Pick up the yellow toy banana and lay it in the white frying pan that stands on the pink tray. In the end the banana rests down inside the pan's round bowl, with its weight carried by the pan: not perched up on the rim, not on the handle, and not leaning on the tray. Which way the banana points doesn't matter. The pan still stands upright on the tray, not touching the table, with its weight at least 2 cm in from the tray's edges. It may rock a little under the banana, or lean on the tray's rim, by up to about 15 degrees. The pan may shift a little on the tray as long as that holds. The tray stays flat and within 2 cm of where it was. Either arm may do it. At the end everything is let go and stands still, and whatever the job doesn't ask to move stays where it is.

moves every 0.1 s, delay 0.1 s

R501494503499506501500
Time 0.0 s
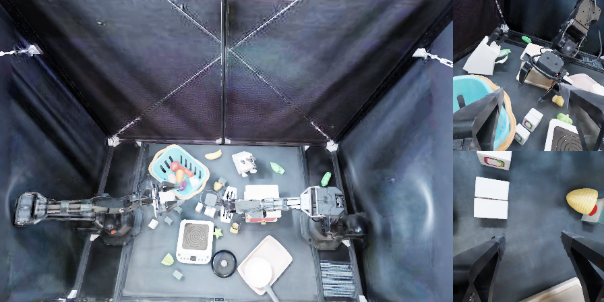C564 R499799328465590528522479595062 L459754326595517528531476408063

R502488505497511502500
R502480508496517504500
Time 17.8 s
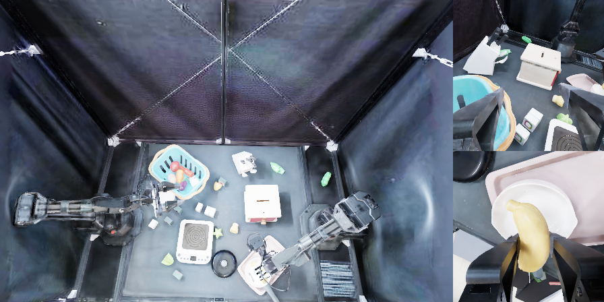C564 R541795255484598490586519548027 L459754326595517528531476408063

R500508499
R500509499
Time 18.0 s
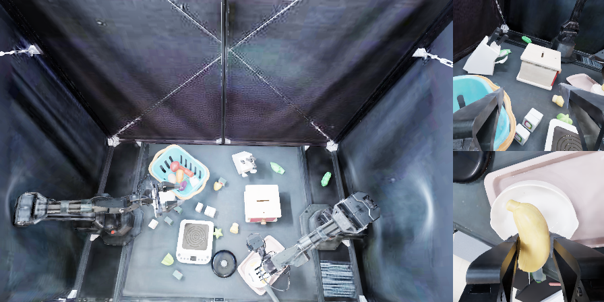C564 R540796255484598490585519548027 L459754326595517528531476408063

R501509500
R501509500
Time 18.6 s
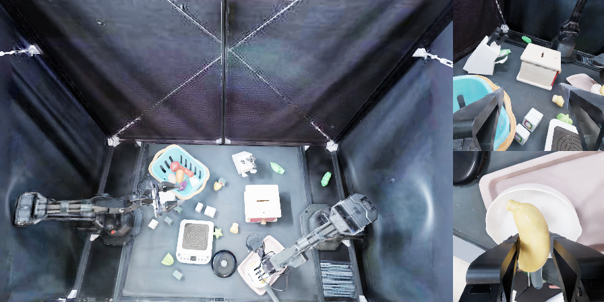C564 R540800255484598490585519548027 L459754326595517528531476408063

R501509500
R500509500
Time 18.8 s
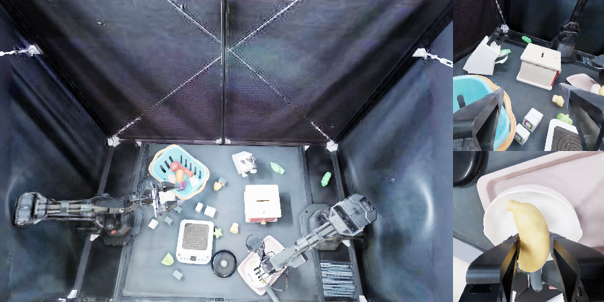C564 R540801255484598490585519548027 L459754326595517528531476408063

R500509500
R501509500
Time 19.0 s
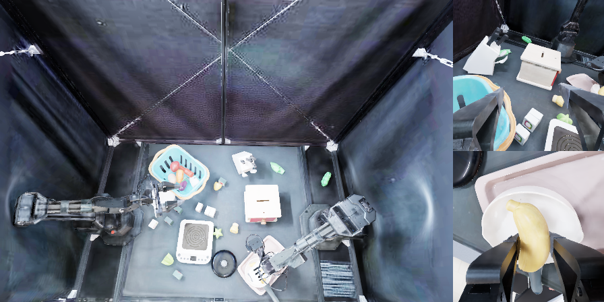C564 R540802255484598490585519548027 L459754326595517528531476408063

R501508500
R501509500
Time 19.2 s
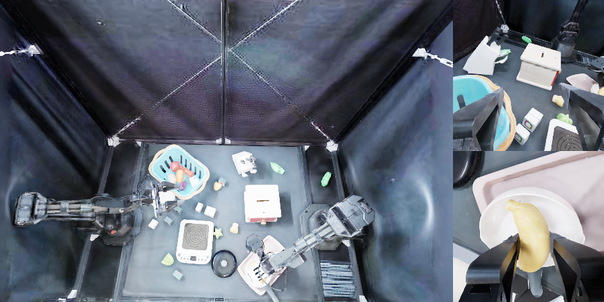C564 R540804255484598490585519548027 L459754326595517528531476408063

R501509500
R501508500
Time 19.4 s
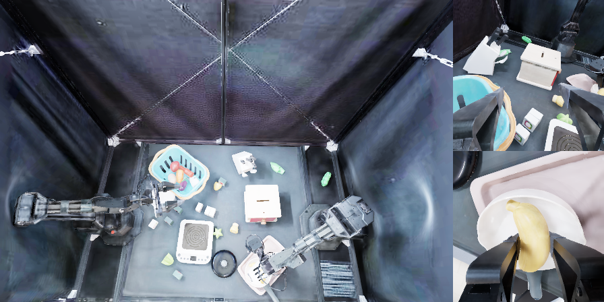C564 R540805255484598490585519548027 L459754326595517528531476408063

R501509500
R501508500
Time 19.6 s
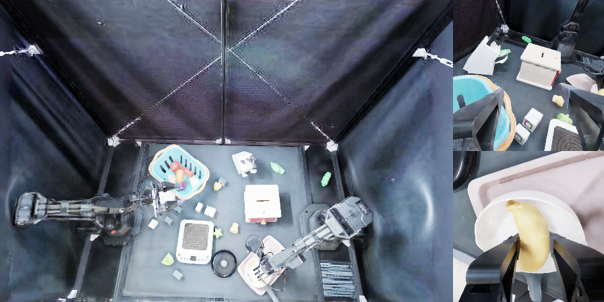C564 R540806255484598490585519548027 L459754326595517528531476408063

R502509501
R501509500
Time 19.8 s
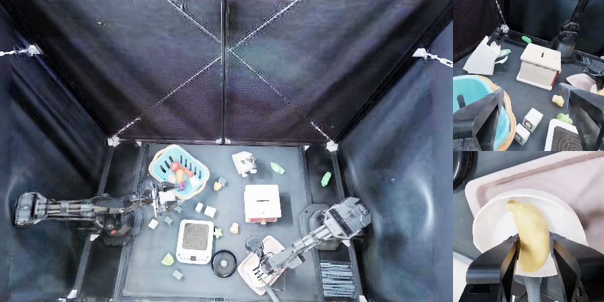C564 R540808255484598490585519548027 L459754326595517528531476408063

R501507500
R502507500
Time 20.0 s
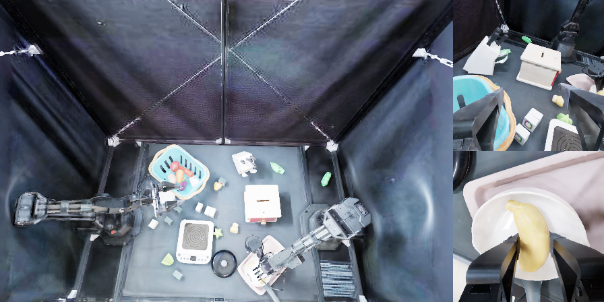C564 R540808255483598490585520548027 L459754326595517528531476408063

R500500500
R500500500500500500490
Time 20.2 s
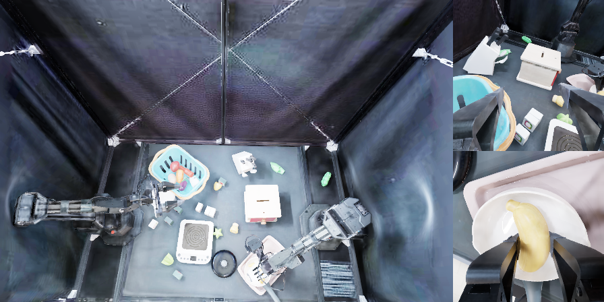C564 R540809255483598490585520548027 L459754326595517528531476408063

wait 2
R501501500500500500518
R500501500500500500518
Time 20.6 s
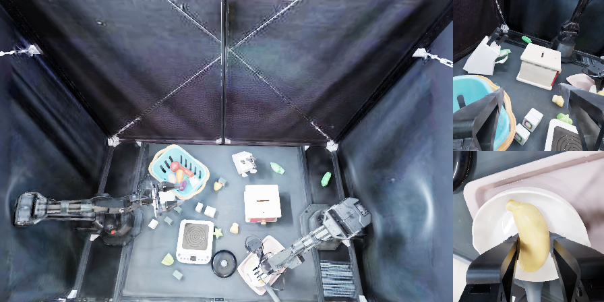C564 R540809255483598490585520548028 L459754326595517528531476408063

R501501500500500500515
R503503501
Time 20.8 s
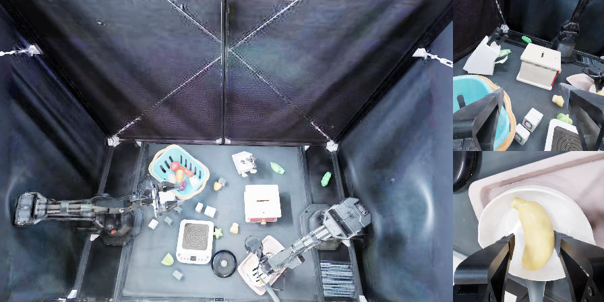C564 R539808254482598489585522548042 L459754326595517528531476408063

R503502502
R503503502
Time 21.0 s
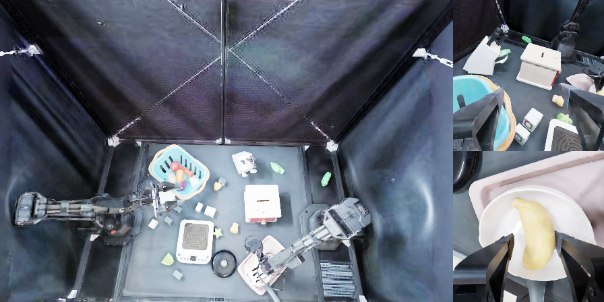C564 R539808254481598489585522548043 L459754326595517528531476408063

R504502502
R504494502
R504486502
R505471503
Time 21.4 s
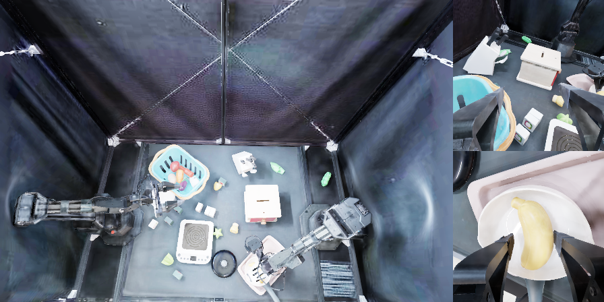C564 R540808255483598489585520548044 L459754326595517528531476408063

R503456501
R501445500499500501512
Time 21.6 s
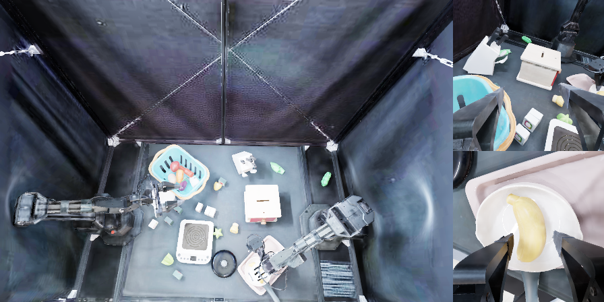C564 R541803256484598490586519548044 L459754326595517528531476408063

R502441500499500501512
R500458500499500501507
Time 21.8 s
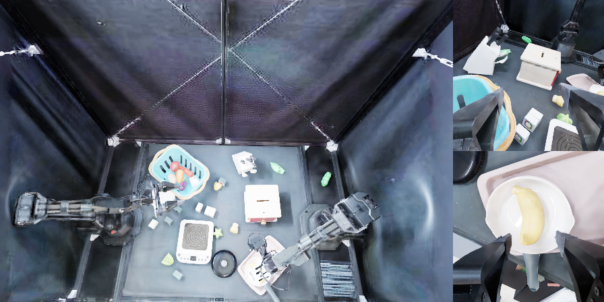C564 R542795256485598490586518548052 L459754326595517528531476408063

R499478499
R498491498
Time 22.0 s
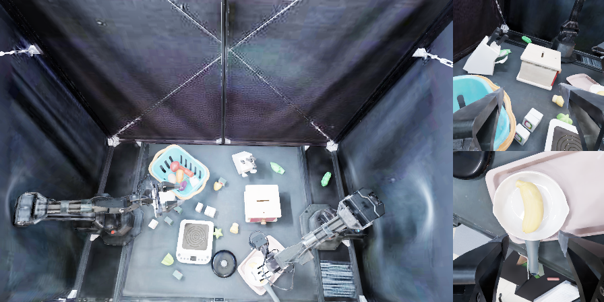C564 R543789256485598490586518548055 L459754326595517528531476408063

R498494498
R497494498
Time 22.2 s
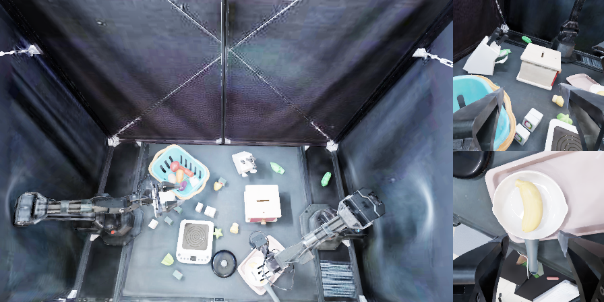C564 R543788257485598490586518548056 L459754326595517528531476408063

R497493498
R497494498
R497493497
R497493498
R497493498
R497493498
R496494498
R497494498
R498495498
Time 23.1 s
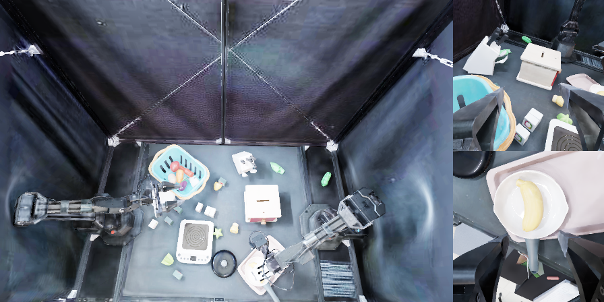C564 R543788256485598490586518548056 L459754326595517528531476408063

R498496498
R498496499
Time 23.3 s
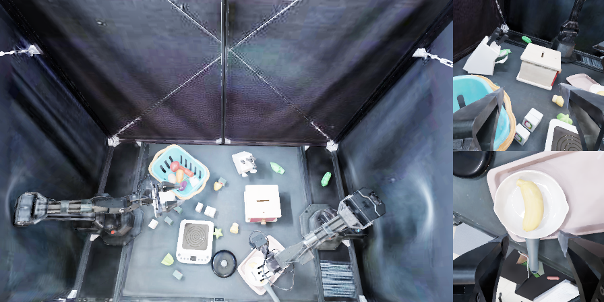C564 R543788256485598490586518548056 L459754326595517528531476408063

R497496499
R498496499
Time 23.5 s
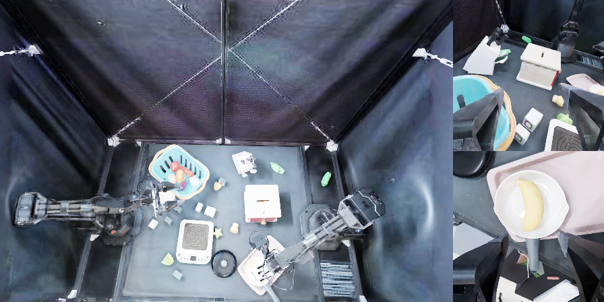C564 R543787256485598490586518548056 L459754326595517528531476408063

R498496498
R497496499
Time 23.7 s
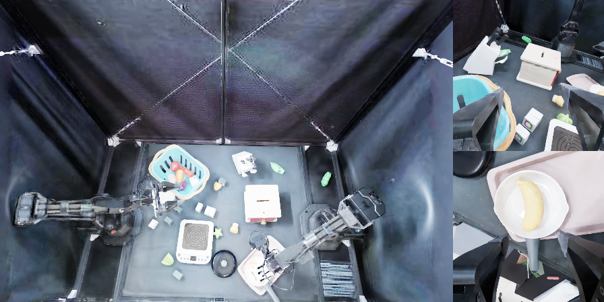C564 R543787256485598490586518548056 L459754326595517528531476408063

R498496499
R497496499
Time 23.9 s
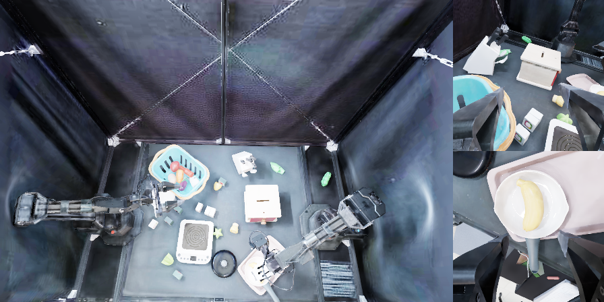C564 R543787256485598490586518548056 L459754326595517528531476408063

R498497498
R498497499
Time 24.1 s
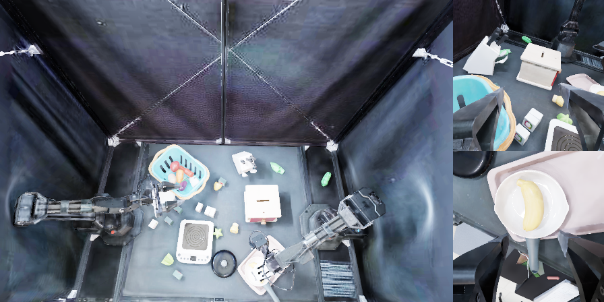C564 R543787256485598490586518548056 L459754326595517528531476408063

R498496498
R498497498
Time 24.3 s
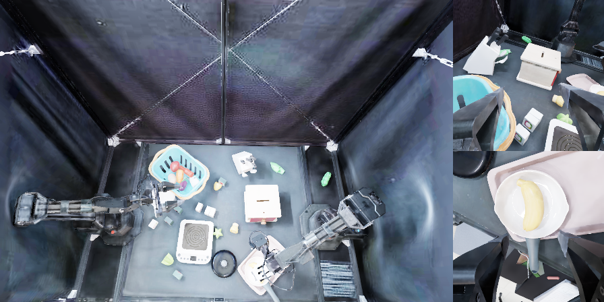C564 R543787256485598490586518548056 L459754326595517528531476408063

R498496498
R498497499
R498497499
R498497498
R498497499
R498497499
R498497499
R498497499
R498497499
done
